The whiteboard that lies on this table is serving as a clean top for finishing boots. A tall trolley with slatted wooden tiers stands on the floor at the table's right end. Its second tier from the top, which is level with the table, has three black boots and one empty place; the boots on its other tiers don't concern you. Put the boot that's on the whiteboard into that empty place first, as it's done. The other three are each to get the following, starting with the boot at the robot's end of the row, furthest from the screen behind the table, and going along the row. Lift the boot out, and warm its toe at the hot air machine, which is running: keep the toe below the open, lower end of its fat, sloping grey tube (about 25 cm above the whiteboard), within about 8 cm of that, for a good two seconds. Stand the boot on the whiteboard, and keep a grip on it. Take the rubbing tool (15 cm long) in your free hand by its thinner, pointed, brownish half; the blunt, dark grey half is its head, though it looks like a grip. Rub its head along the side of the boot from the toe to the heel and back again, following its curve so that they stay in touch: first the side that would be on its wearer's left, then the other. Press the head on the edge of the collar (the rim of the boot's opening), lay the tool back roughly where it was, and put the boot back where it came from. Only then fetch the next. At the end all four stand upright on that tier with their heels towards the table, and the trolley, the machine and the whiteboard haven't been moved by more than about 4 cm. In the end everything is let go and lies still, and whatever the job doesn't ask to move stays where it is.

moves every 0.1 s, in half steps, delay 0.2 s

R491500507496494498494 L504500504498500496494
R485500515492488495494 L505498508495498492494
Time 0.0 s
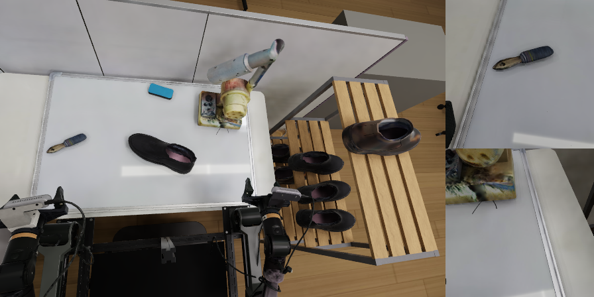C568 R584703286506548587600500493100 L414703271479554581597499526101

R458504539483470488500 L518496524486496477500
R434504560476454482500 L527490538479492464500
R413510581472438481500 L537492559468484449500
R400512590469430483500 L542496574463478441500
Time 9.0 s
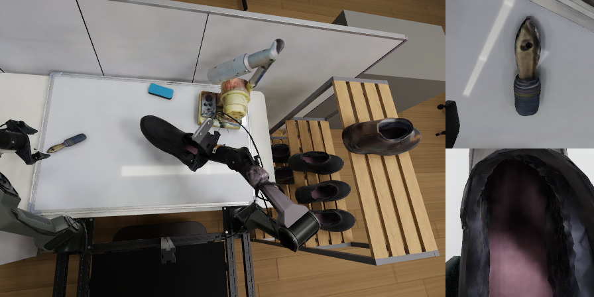C568 R522716317444575536552498585075 L389745316533593519447502585095

R623428491508556503490
R623432497510560505490
R620430501512564505490
R618438508512566505490
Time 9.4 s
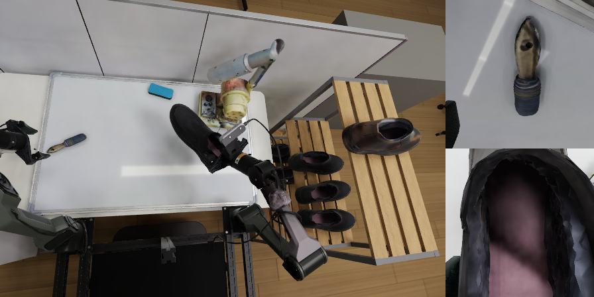C568 R543701313457571555576496565075 L389745316533593519447502585095

R613446514510566505490
R611460520506568505490
R608468524504568504490
R608480532500570502490
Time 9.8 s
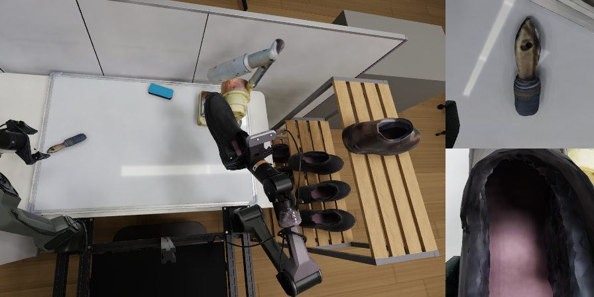C568 R560691313476567571594497534075 L389745316533593519447502585095

R609488538498570502490
R608500546494570501490
R608512552490570501490
R609528558486572499490
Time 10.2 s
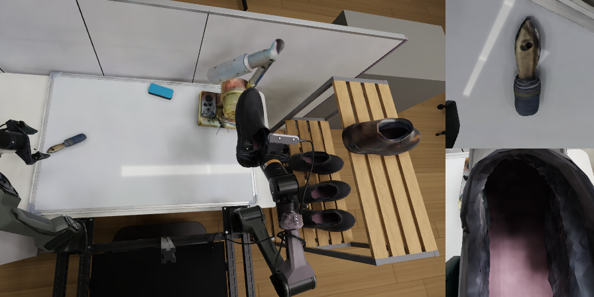C568 R576687316501566575600501497075 L389745316533593519447502585095

R613536560484572499490
R615542562486572499490
R615548560486570499490
R611548560488564499490
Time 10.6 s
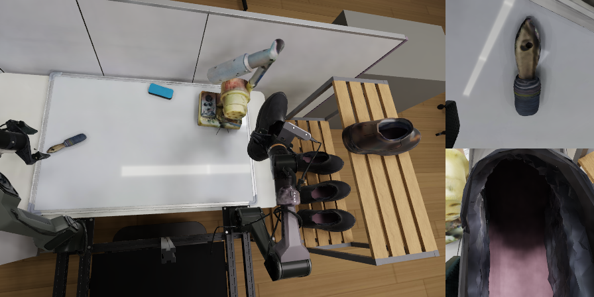C568 R591693325526574562591502459075 L389745316533593519447502585095

R609550558490560497490
R610554556494556497490
R610556556496556496490
R616558554499554494490
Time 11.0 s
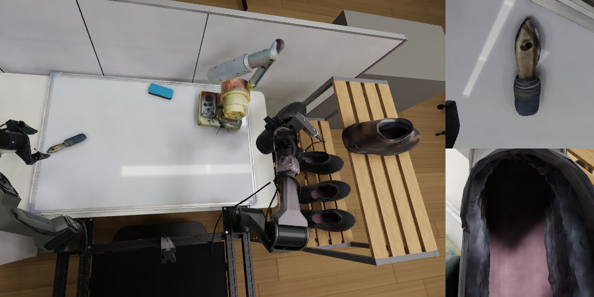C568 R605701335542579543571501430075 L389745316533593519447502585095

R622562553499552494490
R628564547499550494490
R635568544499546492490
R636568534497542490490
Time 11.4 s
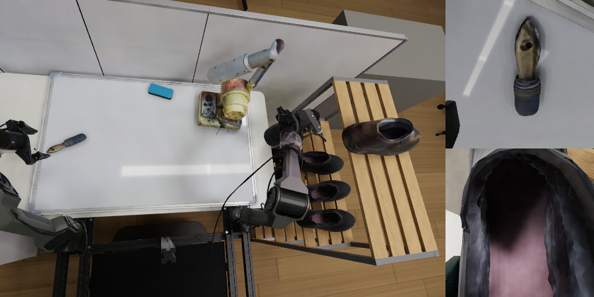C568 R621712345552581529547501412075 L389745316533593519447502585095

R636568528495538490490
R633562518495532488490
R628558509495526488490
R618554500493520487490
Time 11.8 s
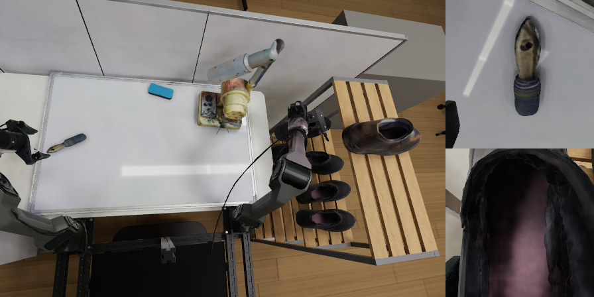C568 R640724353557581516525502403075 L389745316533593519447502585095

R611550494491518487490
R589548490491512489490
R571546488491510491490
R549544486492506495490
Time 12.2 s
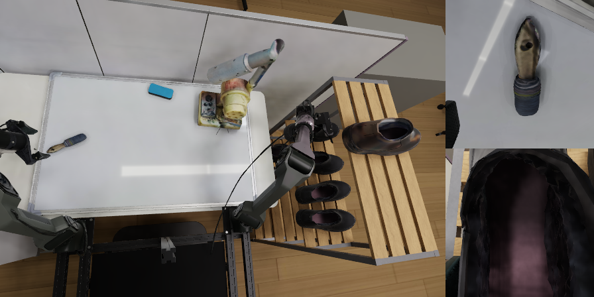C568 R655733356560580510514502401075 L389745316533593519447502585095

R533544487492502499490
R523540486492502499490
R519538488492502497490
R515532485492502497490
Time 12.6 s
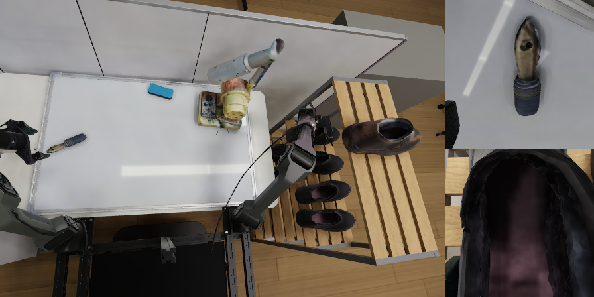C568 R662742356559580507511501401075 L389745316533593519447502585095

R513530485494502495490
R514524483492500495490
R514524479493500493490
R514522475488500495490
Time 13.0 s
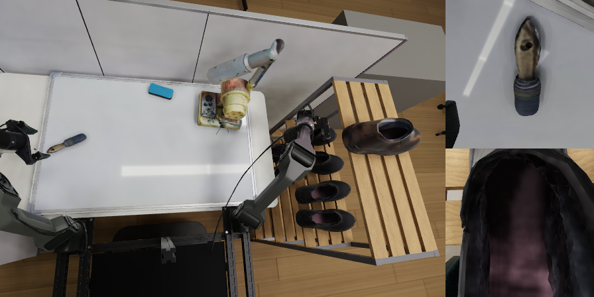C568 R662747357558581508510502401075 L389745316533593519447502585095

R514520473488502495490
R512518473488502495490
R512518473488502495490
R512518473488502495490
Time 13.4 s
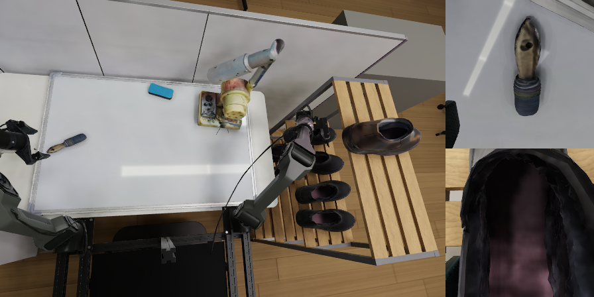C568 R663748357559581509511503401075 L389745316533593519447502585095

R512516473488500497490
R510516473488500497490
R510514475488502497490
R508512479490502499490
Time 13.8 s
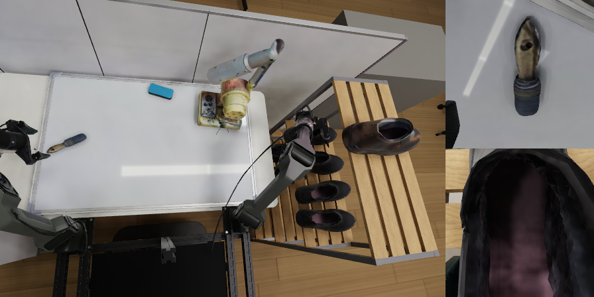C568 R663749357559580509511503401075 L389745316533593519447502585095

R506510482494504499490
R503508486
R501508488
R501508490
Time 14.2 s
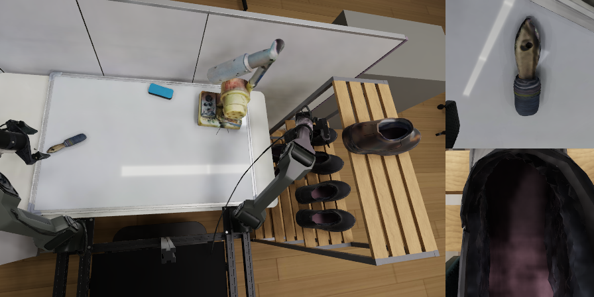C568 R664749356561579508512501401075 L389745316533593519447502585095

R501508490
R501506492
R499506492496502502520
R499506492496502502520
R501506492498502502516
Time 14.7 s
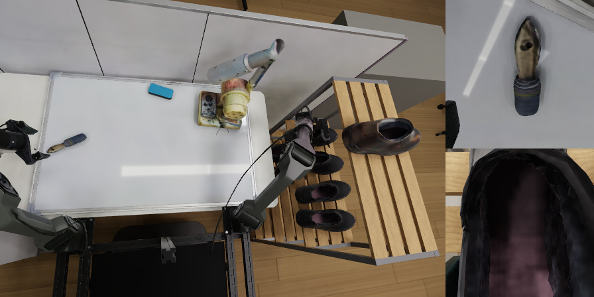C568 R664749356561579508512500401075 L389745316533593519447502585095

R494506503
R492506505
R493504505
R493504505
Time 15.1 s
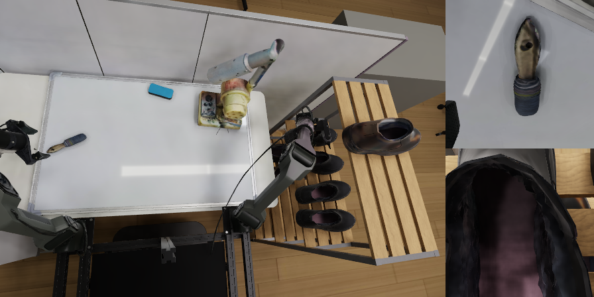C568 R665749354561579505510499401094 L389745316533593519447502585095

R493504505
R493504505
R493504505
R493502505
R492496505
R487490507
R475470508498498500500
R463450509
R443422507498496500500
R431402506
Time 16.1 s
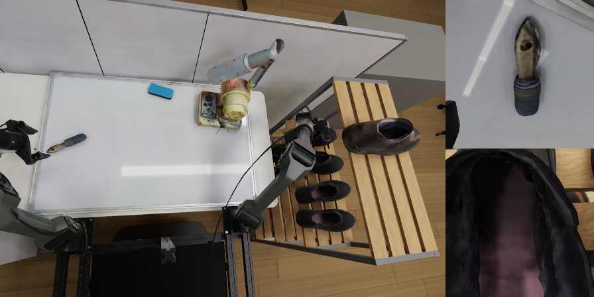C568 R663749354560580504509498400094 L389745316533593519447502585095

R428392498503494494500
R429392490503492490500
R446400471505488486500
R464404455506488480500
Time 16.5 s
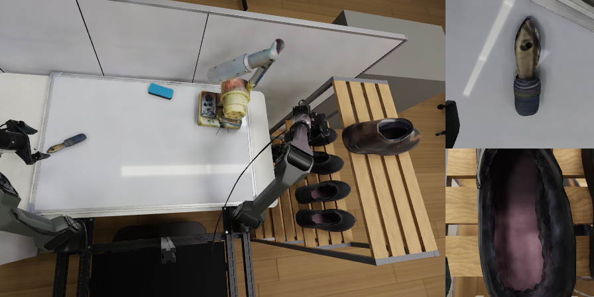C568 R653736354560580505512498401094 L389745316533593519447502585095

R485422422508490483500
R497436397509492485500
R505458374509494493500
R514470359508498497500
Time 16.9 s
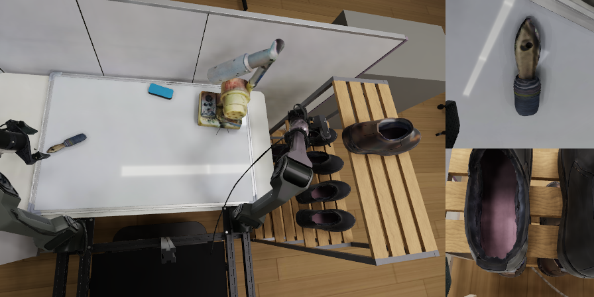C568 R646724344565576509517497402094 L389745316533593519447502585095

R519480351506502499500
R517486349506502501500
R515488349504506502500
R515488351502506502500
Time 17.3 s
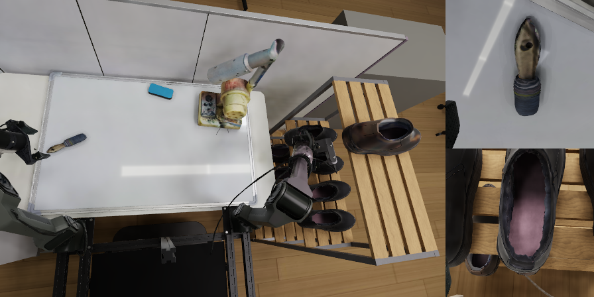C568 R647721322565575510516499401094 L389745316533593519447502585095

R515488353498508500500
R513488353496508500500
R515492355492506499500
R516496359490504501500
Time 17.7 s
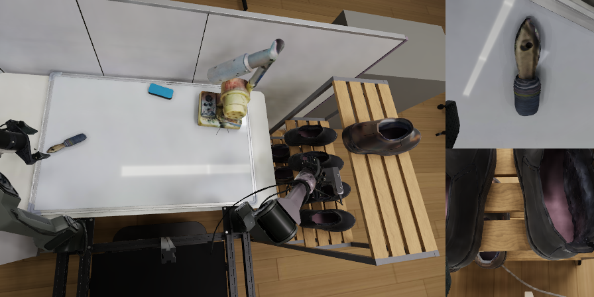C568 R649722291562578504509498400094 L389745316533593519447502585095

R521510377492500503500
R523520396493496507500
R527528426499496508500
R529536448505498510500
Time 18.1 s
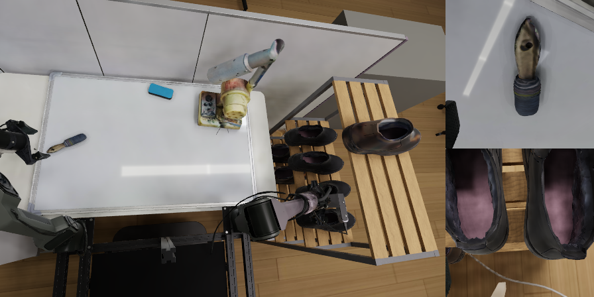C568 R651724267558581497504493400094 L389745316533593519447502585095

R527526472508500505500
R525512484506500501500
R525494494505500494500
R522486496501500492500
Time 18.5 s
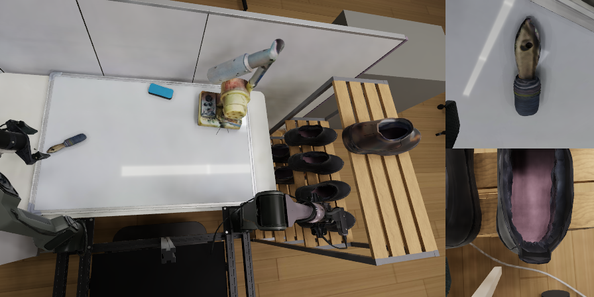C568 R652732259550587499505496400094 L389745316533593519447502585095

R522482498501500492500
R522482498501500492500
R520482498499498492500
R520482500499498492500
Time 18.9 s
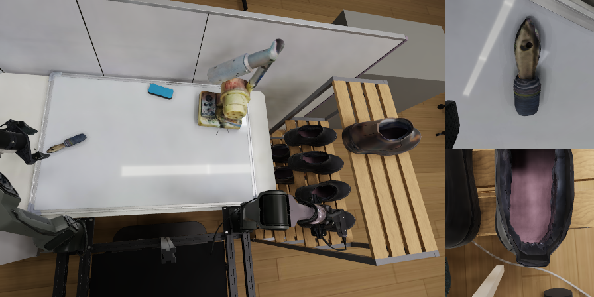C568 R652733259549587500505498400094 L389745316533593519447502585095

R516484499499500492500
R510490499
R504496498
hold
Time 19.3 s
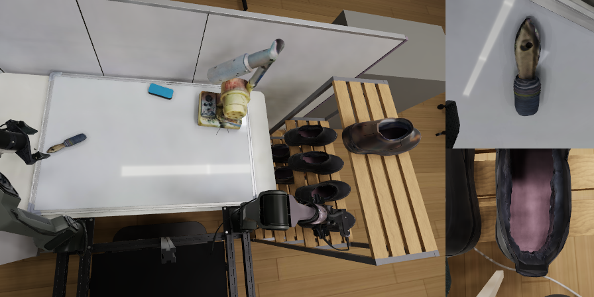C568 R654731259551586500505497400094 L389745316533593519447502585095

hold
hold
R504504498
R508508499
R520526496
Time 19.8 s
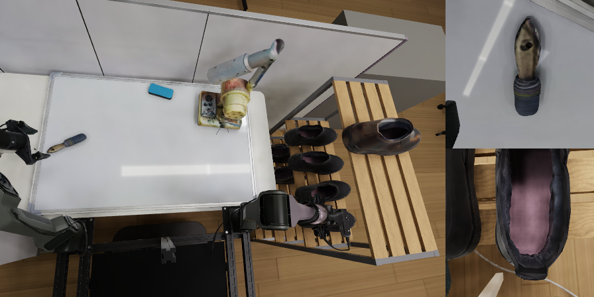C568 R655731259552585500505497400094 L389745316533593519447502585095

R533542493
R545558492
R553566493
R553564497
